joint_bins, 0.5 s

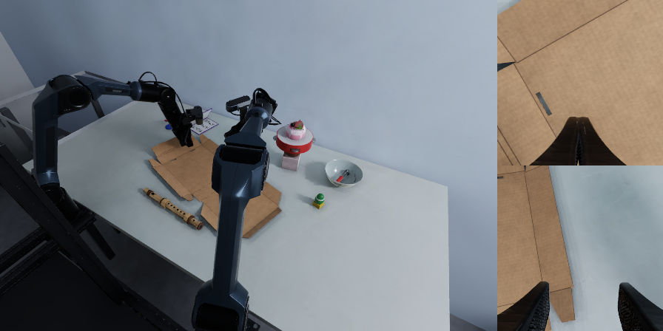R joints 19 127 -112 27 55 -53, 491 -40 150, 33 49 -81, 88 -48 6, 46. L joints -16 118 -88 -6 52 34, 436 172 69, 21 -13 -97, -70 -71 -6, 0. Camera -109 -429 657, 63 39 -67, 52 -85 0

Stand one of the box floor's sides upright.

135 162 99 135 137 114 117 128 128 127 128 128 128 0
